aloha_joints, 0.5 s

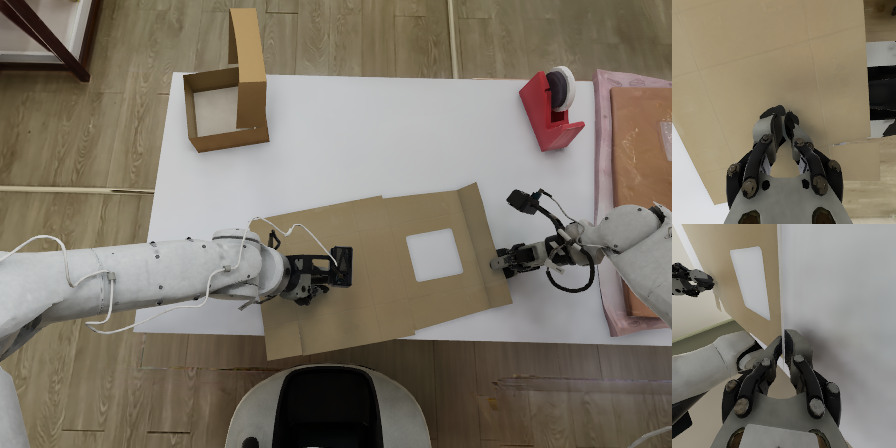R joints -1 -35 -35 -55 53 -35 67, 394 -337 27, -8 70 -71, 14 -70 -70, 2. L joints -5 -65 37 -94 20 -14 -16, 354 7 21, 0 -53 -85, -100 1 0, 0. Camera 231 -21 881, 28 0 -96, 0 -100 0
[-0.086, -1.128, 0.651, -1.638, 0.355, -0.247, -0.280, 0.00, -0.021, -0.610, -0.609, -0.961, 0.926, -0.612, 1.167, 0.02]

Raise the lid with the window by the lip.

[-0.068, -1.137, 0.654, -1.614, 0.366, -0.248, -0.266, 0.00, 0.081, -0.491, -0.640, -1.206, 0.796, -0.536, 1.111, 0.00]
